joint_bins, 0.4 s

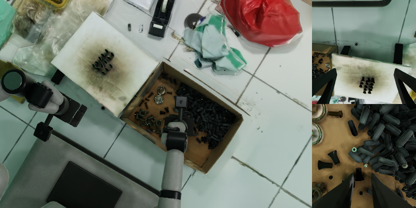R joints -6 20 -25 -88 13 60 -6, 455 -149 27, 30 13 -95, 43 -90 1, 27. L joints -4 72 -7 -141 -23 -51 -91, 302 171 275, -2 -5 -100, 0 100 -5, 89. Camera 370 -105 1462, 6 4 -100, 49 -87 0

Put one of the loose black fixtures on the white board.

128 128 128 127 128 128 128 78 128 128 128 128 128 128 128 252
